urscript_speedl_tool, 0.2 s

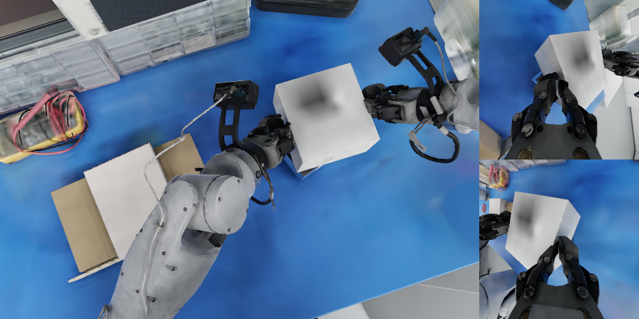R 218 760 269, -67 69 29, 70 45 56, 0. L 79 762 222, 51 60 61, 82 -56 -13, 0. Camera 887, 0 98 21, 100 0 0

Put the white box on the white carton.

speedl(in_tool([0.042, -0.038, -0.048, 0.00, 0.00, 0.02]), a=5) # right
rq_move(255) # right
speedl(in_tool([0.040, 0.045, -0.045, 0.00, 0.00, 0.00]), a=5) # left
rq_move(255) # left
